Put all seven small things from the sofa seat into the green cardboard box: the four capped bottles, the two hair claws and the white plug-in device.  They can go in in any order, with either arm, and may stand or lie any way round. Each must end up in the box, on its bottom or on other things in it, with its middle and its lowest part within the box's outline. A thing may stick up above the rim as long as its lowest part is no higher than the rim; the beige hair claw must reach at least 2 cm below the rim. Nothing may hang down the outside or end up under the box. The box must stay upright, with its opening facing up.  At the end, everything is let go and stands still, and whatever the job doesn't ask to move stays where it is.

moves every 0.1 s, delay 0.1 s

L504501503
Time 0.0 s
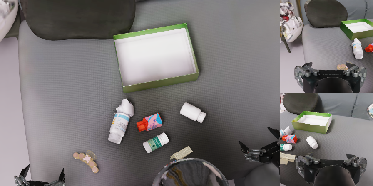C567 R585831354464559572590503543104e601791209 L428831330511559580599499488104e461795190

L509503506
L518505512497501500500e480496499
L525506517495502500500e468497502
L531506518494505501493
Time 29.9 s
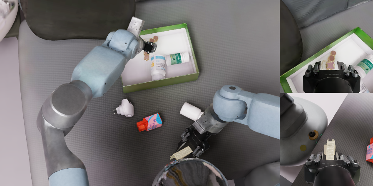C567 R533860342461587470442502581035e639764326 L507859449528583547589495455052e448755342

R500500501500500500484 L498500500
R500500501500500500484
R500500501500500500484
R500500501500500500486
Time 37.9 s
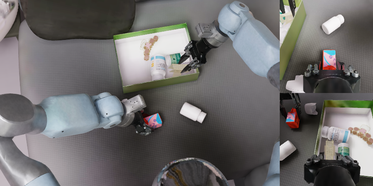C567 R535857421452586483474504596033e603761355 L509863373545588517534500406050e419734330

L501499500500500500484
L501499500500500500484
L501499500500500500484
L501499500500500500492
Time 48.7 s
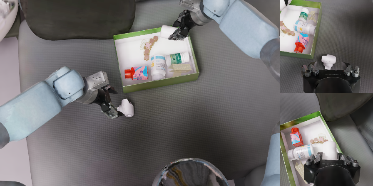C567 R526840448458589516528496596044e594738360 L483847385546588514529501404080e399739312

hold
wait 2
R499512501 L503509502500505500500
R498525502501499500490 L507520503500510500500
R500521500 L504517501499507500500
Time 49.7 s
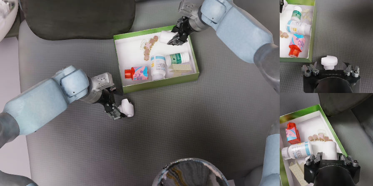C567 R525852448458589516527495596044e590745361 L487856386547588510520500402080e405742318

R501508502 L503508501
R500508502 L504509501
R500510500 L505509500e502511501
R500508501 L504507501e501510501
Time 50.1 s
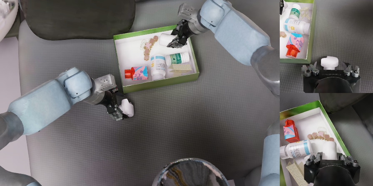C567 R525855448458589516527495596044e589748361 L488859387547588510519501402080e406744319

R500506502 L504506501
R500505501 L503506501
R500505501 L503506500
R500504501e499508499 L502504501
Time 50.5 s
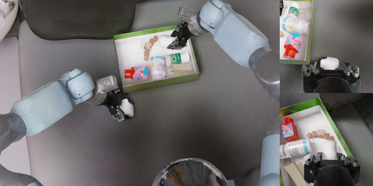C567 R525858448458589516527495596044e588749361 L489861387547588510520500402080e407747320

R499503501500500500514e499507499 L502503501500500500492
R499502501499500501511 L502503501500500500492
R501501502500500500508 L502502500500500500484
L501500500500500500484
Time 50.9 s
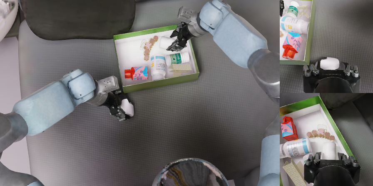C567 R525859448458589516527495596054e588751361 L490863387547588510520500402070e407748320

L500500500500500500484
L500500500500500500484
L501500500500500500484
L501500500500500500484
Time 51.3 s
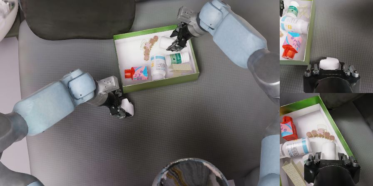C567 R525859448458589516527495596054e588751361 L490863387547588510520500402055e407748320

L500500500500500500492
R500492500 L501485501500500500492
R500485500 L501470502500500500492
R499486501 L501471504
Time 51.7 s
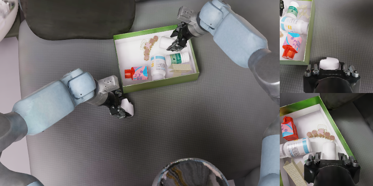C567 R525858448458589516527495596054e589750361 L490860387547588509520500402055e407746320

R498477500 L502464510501498500490
R499467499 L502454514500496500490
R504458501 L504455527502495499490e500488500
R508461498 L503470532502494500490e505495505
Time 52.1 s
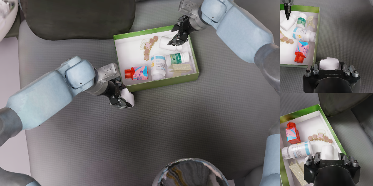C567 R526845449458589517527495596054e593743360 L491842393546588512524501403055e407739320

R514473496500500500507 L503488533501494500490
R518482495500499500507e521492494 L504495535501494500490
R521490494499499500511e521496493 L502499535501493500490
R520491495499500501508 L502501535501494500490
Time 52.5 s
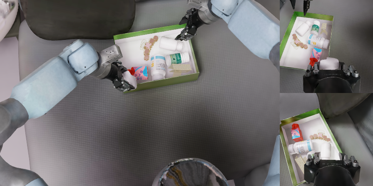C567 R533837447459590517527495596060e600737358 L492839405545588517531502405055e411739324

R519491496500500500511 L502501535500494501490
R520491496500500500508 L502501535500493501490e523501518
R520491495500500500511 L503500536501494500490
R521492495500500500508 L500501536501494501490
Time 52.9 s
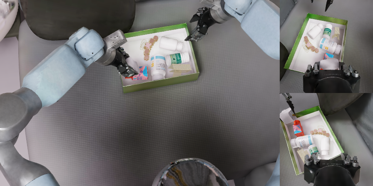C567 R541833446458589517527495596073e607735356 L495840418543588521539503408055e419741330

R512495497500499500505 L499501522500496500490
R510496497 L500501518500496500490
R511496497 L500501521500496500490
R514495498 L503500521501496500490
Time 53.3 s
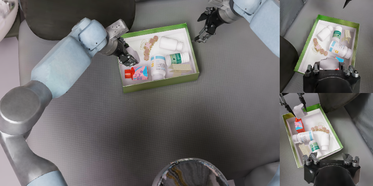C567 R547831445458589517527495596079e611733353 L495840428541588524544504411055e425742334

R508497498 L501500513e511496506
R505497498 L499500510e511495506
R506498498 L498500511
R508498499 L499499512500498500490
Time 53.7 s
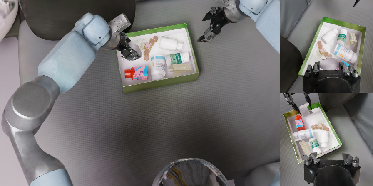C567 R551829444458589517527495596079e613732352 L496840434540588526547504412055e431742337

R506498498 L499501509
R504498498 L500502506
R503499498 L501501506
R504499499 L500501506
